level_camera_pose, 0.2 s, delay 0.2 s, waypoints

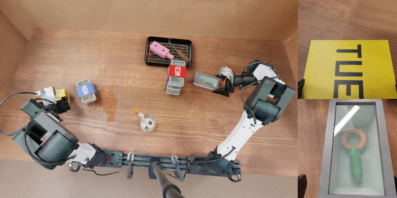R 372 809 407, -69 69 22, 31 1 95, 91. L -442 800 306, -20 65 74, 97 0 26, 81. Camera 858, 1 93 37, 100 -1 0
R593702352431569522531501595091 L390700326480565574597500526081

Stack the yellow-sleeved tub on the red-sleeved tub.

R594703353428565524530499595092 L390700326480565574596500526040
